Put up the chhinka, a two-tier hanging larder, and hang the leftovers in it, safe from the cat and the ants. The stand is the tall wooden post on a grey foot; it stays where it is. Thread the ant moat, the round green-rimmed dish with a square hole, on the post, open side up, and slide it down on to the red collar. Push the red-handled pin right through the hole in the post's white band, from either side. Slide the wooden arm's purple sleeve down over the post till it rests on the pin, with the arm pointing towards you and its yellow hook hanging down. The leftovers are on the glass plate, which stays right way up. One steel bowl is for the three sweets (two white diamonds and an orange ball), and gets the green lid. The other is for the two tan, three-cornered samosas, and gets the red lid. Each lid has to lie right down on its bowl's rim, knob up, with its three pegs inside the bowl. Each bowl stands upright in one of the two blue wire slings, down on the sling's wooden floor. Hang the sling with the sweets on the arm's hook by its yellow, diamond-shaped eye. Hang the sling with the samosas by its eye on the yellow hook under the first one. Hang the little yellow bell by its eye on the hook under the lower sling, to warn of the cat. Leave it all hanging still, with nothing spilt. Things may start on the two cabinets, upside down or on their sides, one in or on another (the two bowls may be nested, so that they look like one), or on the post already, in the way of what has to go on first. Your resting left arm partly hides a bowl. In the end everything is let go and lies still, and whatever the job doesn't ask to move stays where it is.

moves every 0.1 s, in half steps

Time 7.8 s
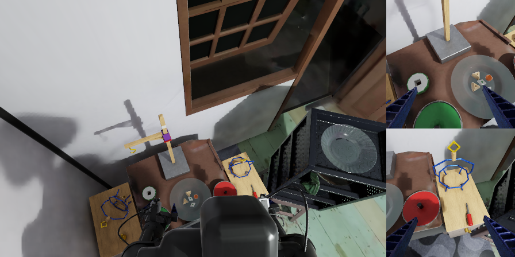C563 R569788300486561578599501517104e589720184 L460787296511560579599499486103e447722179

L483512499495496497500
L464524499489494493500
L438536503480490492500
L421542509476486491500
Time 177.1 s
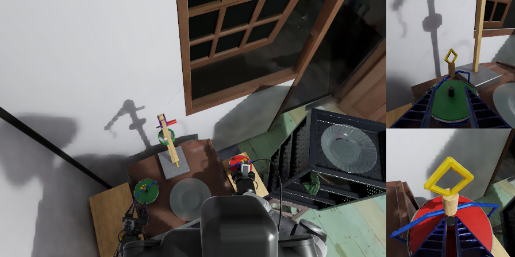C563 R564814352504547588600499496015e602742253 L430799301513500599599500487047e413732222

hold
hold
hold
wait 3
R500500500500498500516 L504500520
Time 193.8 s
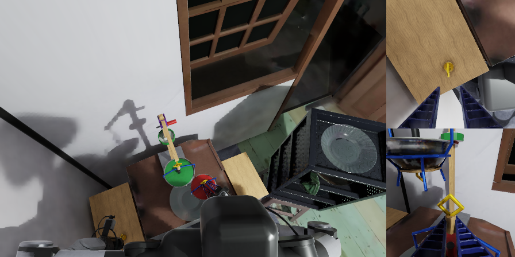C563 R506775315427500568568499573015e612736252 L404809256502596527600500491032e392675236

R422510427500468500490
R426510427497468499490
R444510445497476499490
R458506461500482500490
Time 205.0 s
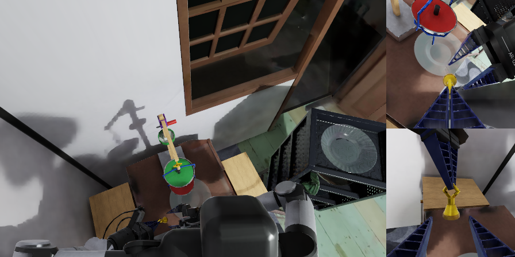C563 R466787276406533493485477596058e589728287 L458781274560565547579462451004e392671236

R485506501
R489506499
R492504501
R492504501
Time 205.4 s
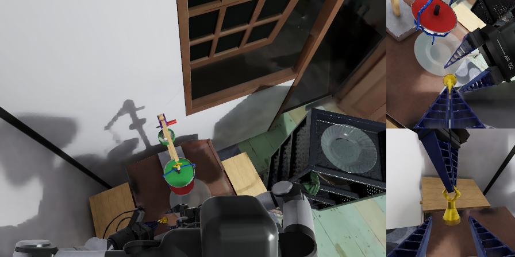C563 R463788275406534493485477596058e587729287 L458781274560565547579462451004e392671236

R490504501
R490506501
R494504500
R498502501502500499460
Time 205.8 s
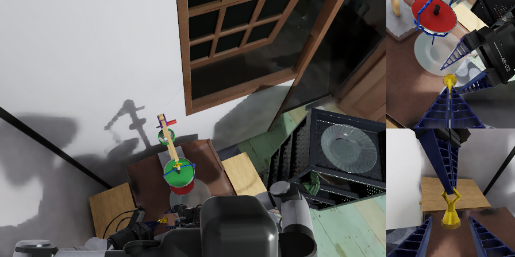C563 R462789275406534493485477596052e585729287 L458781274560565547579462451004e392671236

R500502500502500499460
R500500500500500500460
R500500500500500500473
R500500500500500500473
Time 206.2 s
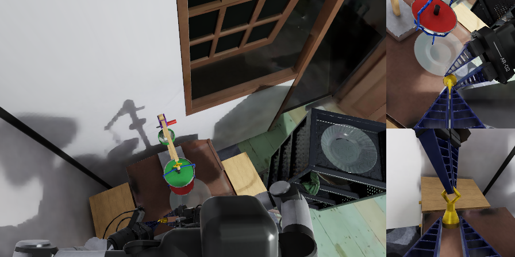C563 R462789276406534494485476596028e585729287 L458781274560565547579462451005e392671236

R500500500500500500473
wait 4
L500500500500500500527
L500500500500500500527
L500500500500500500518
hold
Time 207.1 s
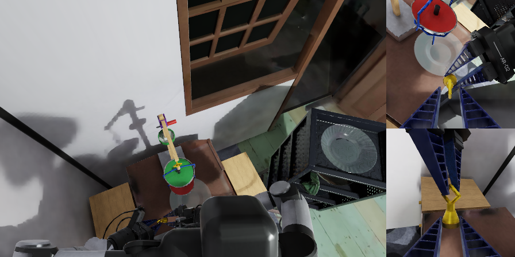C563 R462789276406534494485476596028e585729287 L458781274560565547579462451029e392671236

hold
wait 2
L486484490
L472468478
L459460463
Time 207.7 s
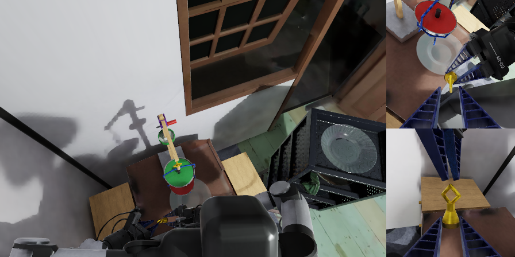C563 R462789276406534494485476596028e585729288 L454776272560564548578463450029e394665238

L455452458
R513504513508506498490 L459460463
R527510525515512495490 L467470469
R553522540517520494490 L481486481
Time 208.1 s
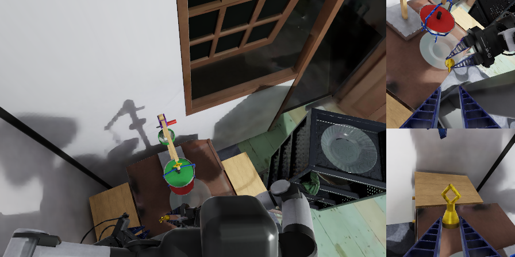C563 R465790280407536503491469595028e587729287 L447768266560564547578463450029e397656242

R569530551518526496490 L492498490
R580540552510528499490e573536422 L497500497
R579542550504528501490e574542398 L497502497
R586552550497530503490 L499502496
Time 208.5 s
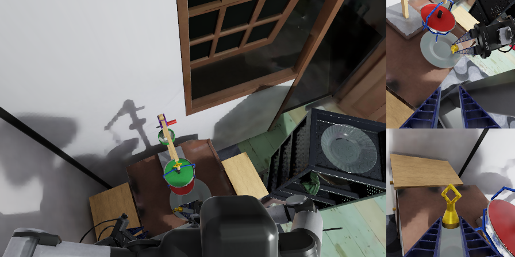C563 R481798290409534523509462592028e600734273 L447768265560564547579463451029e397655242

R580552546494530506490
R556540530496520501490
R554542524495520504490
R569550530492526509490
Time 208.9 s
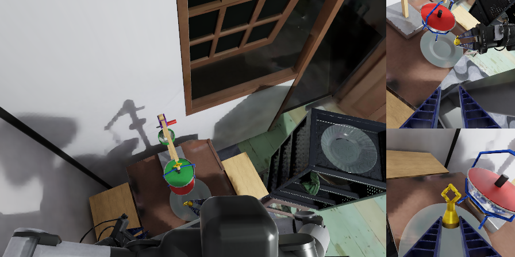C563 R493806297412531537527468591028e604738261 L447768265560564547579463451029e397655242

R580570520490530509490
R575568518493530511490
R554556505496524508490
R540544500499518504490
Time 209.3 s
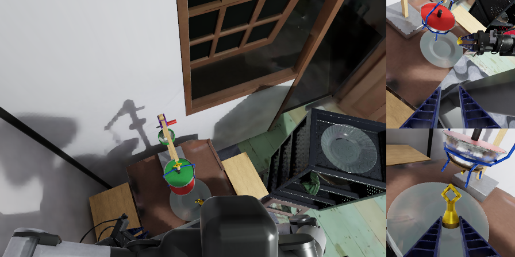C563 R506818301419526553547474585028e601741258 L447768265560564547579462451029e397655242

R518522498499510503490
R508510498
hold
hold
R482508508
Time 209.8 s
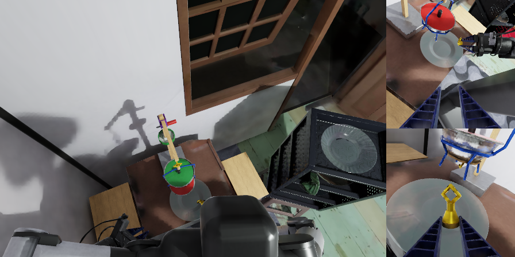C563 R507820300420526555549475583028e598743256 L447768265560564547579462451029e397655242

R463514516
R452514526
R452514532
R452506534
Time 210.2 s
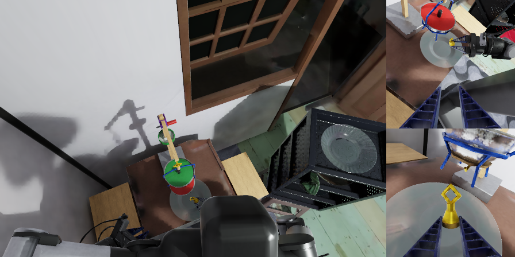C563 R497822305420526555549475584028e590745258 L447768265560564547579462451029e397655242

R457500535
R469496533
R476492529
R483490526
